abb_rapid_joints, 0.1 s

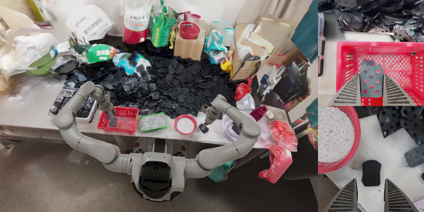R joints 14 -69 -112 -103 54 -71 35, 456 -374 73, 0 3 -100, 70 -72 -2, 67. L joints -22 75 113 -88 -138 73 42, 477 412 141, 10 -2 -99, -2 -100 2, 54. Camera -196 -19 1346, 54 3 -84, 7 -100 1
T_ROB_R: MoveAbsJ [14.1,-69.3,-111.9,-103.5,54.2,-71.4,35.3], vmax, fine, tool0;
T_ROB_R: g_MoveTo 67.2;
T_ROB_L: MoveAbsJ [-22.0,75.0,112.6,-88.2,-137.5,73.0,42.0], vmax, fine, tool0;
T_ROB_L: g_MoveTo 53.6;

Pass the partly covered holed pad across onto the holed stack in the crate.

T_ROB_R: MoveAbsJ [16.7,-69.3,-116.2,-104.3,57.4,-70.5,30.8], vmax, fine, tool0;
T_ROB_R: g_MoveTo 68.5;
T_ROB_L: MoveAbsJ [-21.8,76.4,112.3,-89.3,-135.7,72.8,41.7], vmax, fine, tool0;
T_ROB_L: g_MoveTo 50.0;
